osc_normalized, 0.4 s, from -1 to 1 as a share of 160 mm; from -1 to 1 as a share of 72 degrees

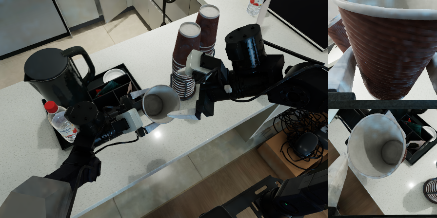R 313 -140 326, 55 66 -51, 80 -60 8, 98. L 345 -98 255, 3 -100 0, -85 -3 -53, 74. Camera 81 18 736, 44 -24 -87, -47 -88 0

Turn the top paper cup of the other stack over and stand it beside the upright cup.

[0.000, 0.005, 0.012, -0.003, -0.009, -0.001, -1.00, -0.001, -0.001, -0.009, -0.009, 0.349, -0.001, -0.47]
